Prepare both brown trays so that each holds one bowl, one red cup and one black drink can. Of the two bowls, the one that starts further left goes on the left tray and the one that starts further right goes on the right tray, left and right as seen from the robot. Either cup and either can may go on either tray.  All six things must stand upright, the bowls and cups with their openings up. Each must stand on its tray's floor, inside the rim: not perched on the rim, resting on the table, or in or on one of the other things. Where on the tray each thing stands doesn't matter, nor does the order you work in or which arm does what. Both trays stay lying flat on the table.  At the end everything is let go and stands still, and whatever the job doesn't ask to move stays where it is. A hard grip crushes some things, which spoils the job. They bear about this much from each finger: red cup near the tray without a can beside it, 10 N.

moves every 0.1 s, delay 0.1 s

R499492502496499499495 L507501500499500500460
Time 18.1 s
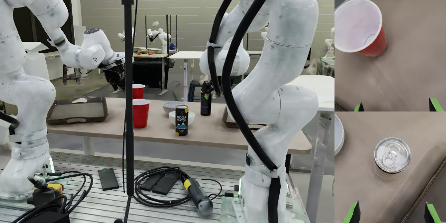C516 R552579589492584554590483540085e573472457 L442581614527586543570513430085e372471503

R498484504493499499495 L514501499499499500460
R494479513481497496500 L533503498492496500460
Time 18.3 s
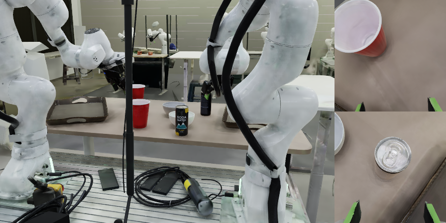C516 R552577590492586551590484541081e573472457 L444581614527587542570513430077e372471504

R491483518472495494500 L546504497485494501460
R492490518478496496500 L533501501489497501470
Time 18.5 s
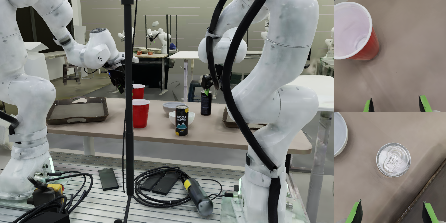C516 R551574591494592538588487545079e573472459 L450582612525589537573508432057e375471507

R491492524479496496500 L534501501484494500480
R490498519476495495500 L536505495476489500490
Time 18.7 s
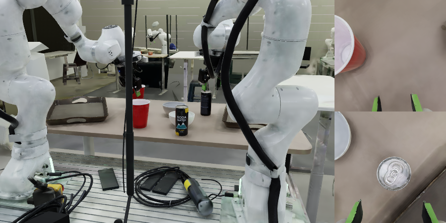C516 R549572596496597523587492549079e572472470 L458582613524593529575502434037e380472512

R490493520479497496500 L536501497482494501500
R492493523491499498500 L540500503483494501500
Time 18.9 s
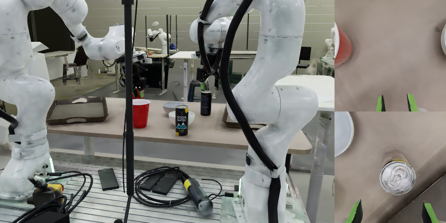C516 R547572597498600509585497553079e571474477 L463584611523596518579493439032e382472516

R495497512498499499500 L539505495477489501500
R495495507 L557502495478492500500
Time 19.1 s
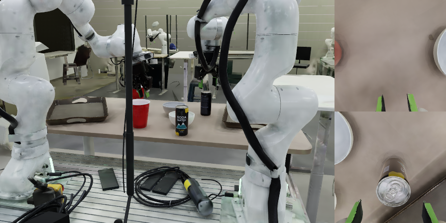C516 R545571603500600501584500554079e570477488 L472584611521598504583484446032e388475524

R497499505 L559502502487495500500
L536503498495498500500
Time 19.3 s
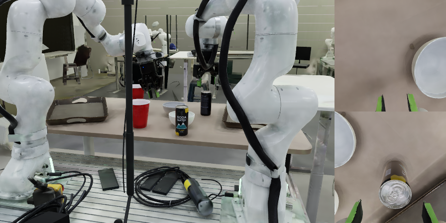C516 R544570604500600500584500554079e570477489 L484585611521597492585477453032e395479532

L522499497
L507498501
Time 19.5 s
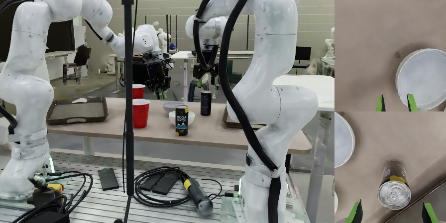C516 R544570604500600500584500554079e570477490 L491586610522597489586476455032e399482536

L502500500
hold
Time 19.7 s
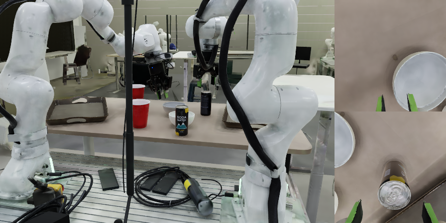C516 R544570604500600500584500554079e570477490 L492585610522597489586476455032e399482536

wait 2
R501507500 L501505500
R501514500 L503511500
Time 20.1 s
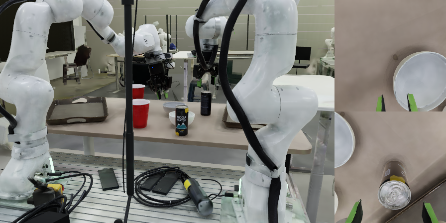C516 R544570604500600500584500554079e570477489 L492586610521597489586476455032e399482537

R501527501 L506522500
R501534502 L507528500
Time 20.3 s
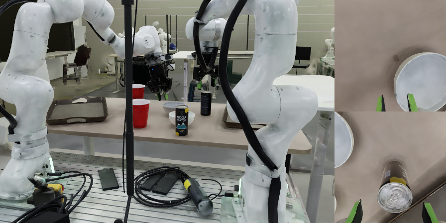C516 R544574604500600500584500554079e570478490 L493589610521597488586476455032e400483538

R502526502 L505521500
R502514501 L503511500
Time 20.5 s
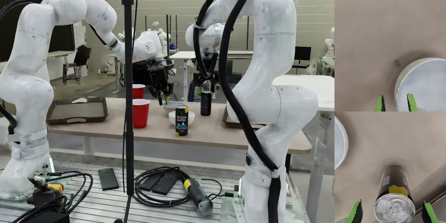C516 R545581604500600500584500554079e569478492 L494594610521597488586476455032e402485539

R501502501500501500460 L502502499500500500468
R500503500500500500460 L501502499500500500468
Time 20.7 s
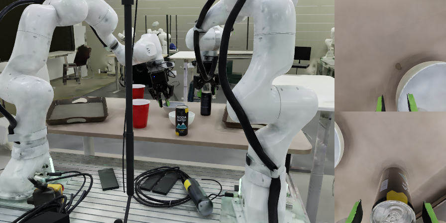C516 R545583604500600500584500554078e569479493 L494596610521597489586476455030e403485540

R500503501500500500460 L501502499500500500471
R500502501500500500460 L501500500500500500481
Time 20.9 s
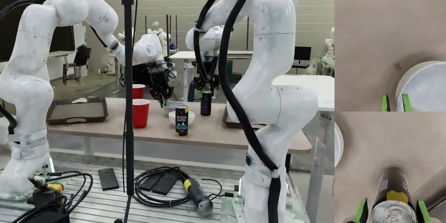C516 R545583604500600500584500554061e569479493 L494596610521597488586476455014e403485540

R500493501499500500460 L500491500500500500491
R500486501499500500460 L500484500500500500495
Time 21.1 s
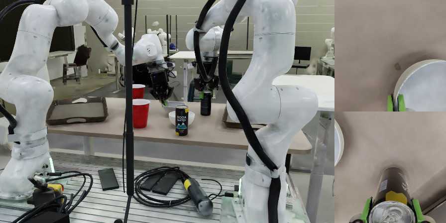C516 R545583604500600500584500554053e569479493 L495596610521597488586476455005e403485540

R509474496500500500460 L485471503500500500495
R519467489500500500460 L470466506500500500495
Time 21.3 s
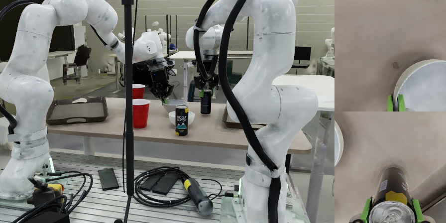C516 R545580604500600500584500554053e570478492 L494592610521597488586476455005e402484539

R538472476 L446474506
R549481469 L435484502
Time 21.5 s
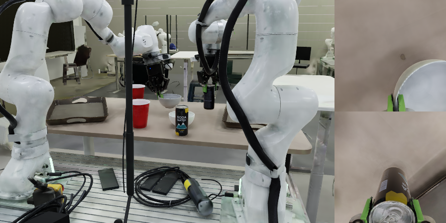C516 R548575603501600500584499554053e570477488 L489587612521597489586476455005e399482537

R555493465 L429496496
R554496466 L430497494
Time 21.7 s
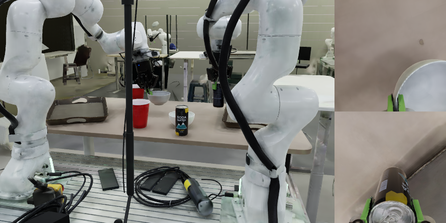C516 R562570595501600499585500553053e573474479 L472583613520597488586476455004e391478531

R553499467 L431499494
R554501467 L431500496
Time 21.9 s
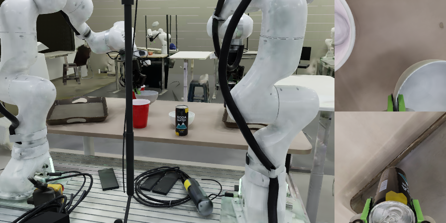C516 R573570588501600499585500553053e574473472 L457582612521597488586476455004e385475525

R555503467 L431501505
R555504467 L432501510
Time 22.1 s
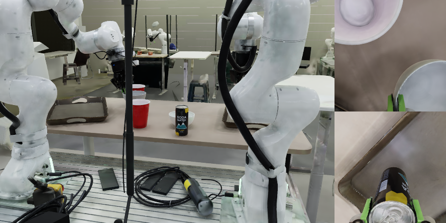C516 R585570581500600499585500553053e576472466 L443583612521597489586476455004e380473520

R551508469 L435501522
R547511472 L438501528
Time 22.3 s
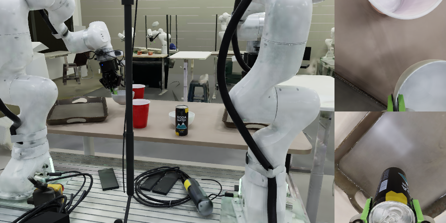C516 R596572574500600499585500553053e577472461 L428583615521597489586476455004e377473519

R529513483 L443500537
R515513492 L445501541
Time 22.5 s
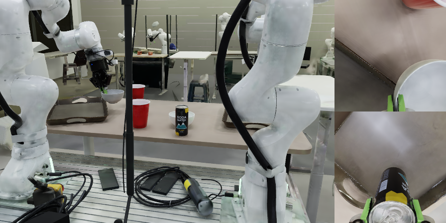C516 R605574568500600500585500553053e577472458 L415583621521597489586476455004e376473521

R502507499 L446502543
R502502501 L445503542
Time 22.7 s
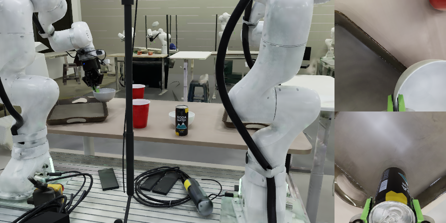C516 R607577567500600500584500554053e578472457 L403583630521597489586476455004e376474527

R502498502 L446507536
R501498501 L448510531
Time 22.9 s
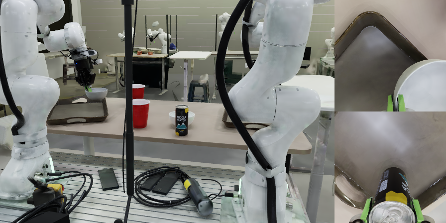C516 R607577567500600500584500554053e578472457 L391585638521597489586477455004e376477534

L466513518
L482514509
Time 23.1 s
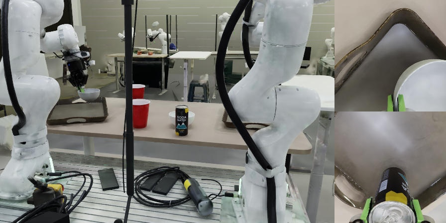C516 R607577567500600500584500553053e578472457 L381587644521597488586476455004e375479539

L498508502
L500502501
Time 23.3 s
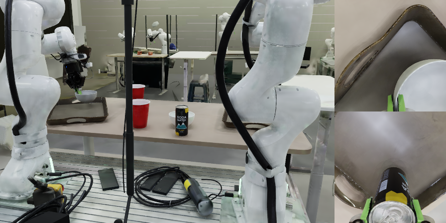C516 R607577567500600500584500554053e578472457 L378590645521597488586476455004e375480542

L501498500
hold
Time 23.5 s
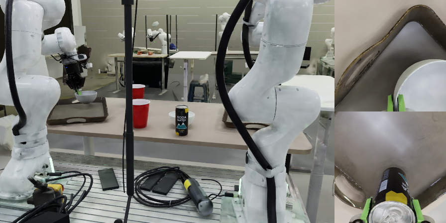C516 R607577567500600500584500554053e578472457 L378590645521597488586476455004e375480542

hold
hold
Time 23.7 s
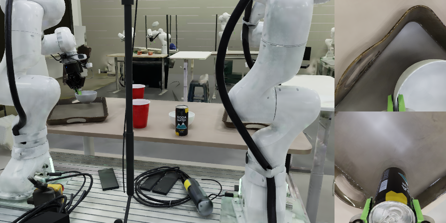C516 R607577567500600500584500554053e578472458 L378590645521597488586476455004e375480542

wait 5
R500506501 L500506500
R500512501 L500513500
R500515501 L500515501
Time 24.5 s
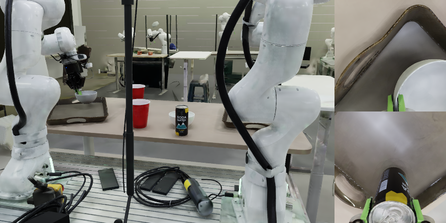C516 R607578567500600499584500554053e578472458 L378591645521597488586476455004e375480542

R500513501 L501513502
R500507501 L501506502
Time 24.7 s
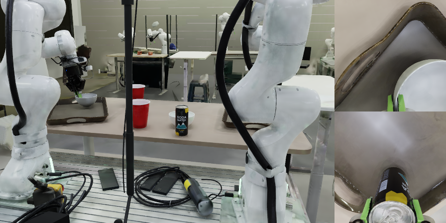C516 R607581567500600499584500554053e578472460 L378594645521597488586476455004e375481543

R500505501 L500505501
R499501500501500500527 L500502501500500500528
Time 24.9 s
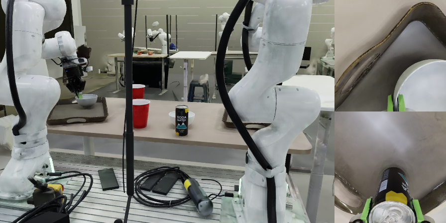C516 R607582567500600499584500554053e578472460 L379595645521597488586476455004e375481544

R499499500501500500527 L500500501500500500528
R499490500500500500527 L498491502500500500526
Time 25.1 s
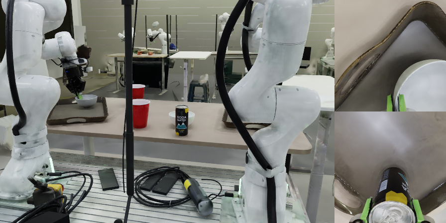C516 R607582568500600500584500554056e578472460 L379596645521597488586476455011e375481544

R499484499500500500519 L496485503500500500516
R498469499500500500510 L497470503500500500507
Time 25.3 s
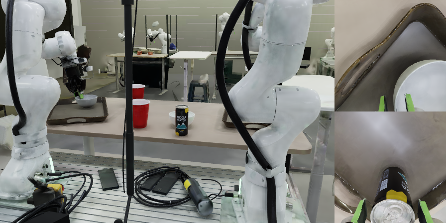C516 R607580568500600500584500554074e578472459 L378594645522597489586476455029e375481544

R496459498 L499462502
R479465499499500501460 L522461503
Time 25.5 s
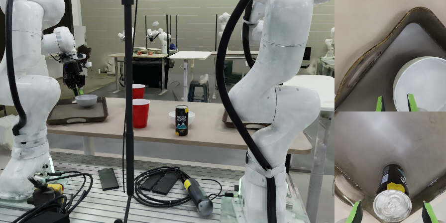C516 R607573568500600500584500554079e578472457 L378587646522597489586475455032e374480542

R464479501498500502460 L541467504500500502500
R444501503497500503460 L560480506501500504500
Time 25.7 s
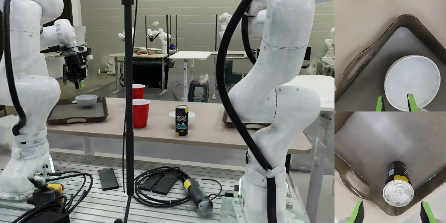C516 R602566568499600500584501554070e577472454 L383579646522597489586475455032e375479539

R436508504497501504466 L562486506501499504500
R431516504496501506476 L561491506501499503500
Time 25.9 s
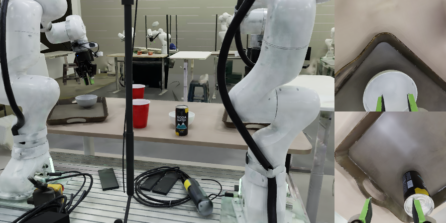C516 R590566568497600498584504554051e576472454 L396575647520598490586478454032e378478538

R433519504496501507486 L562494508502500504500
R436521505495501508500 L564497509502500504500
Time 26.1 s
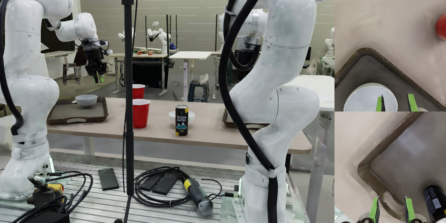C516 R579568569493600495584508554036e576472456 L406573648519598490586479454032e380479539

R435521505496500508500 L565497508501499503500
R434521506496500507500 L559496508
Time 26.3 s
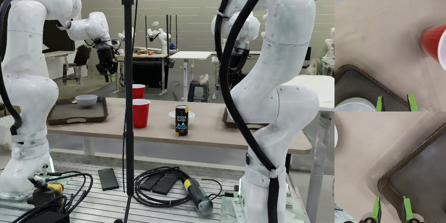C516 R562573570486599491583517553031e575472461 L424572650516598492587482454032e384480541

R435521505497501505500 L555496508500500502500
R439519505498501503500 L539497506
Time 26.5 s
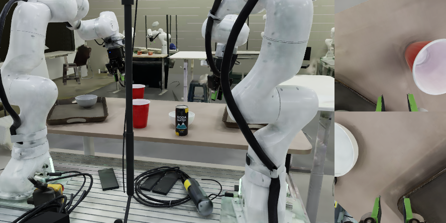C516 R548578570482598488582522553031e573472466 L436571651515599492587483454032e388483544

R442518505 L525498504
R459514504 L506499503
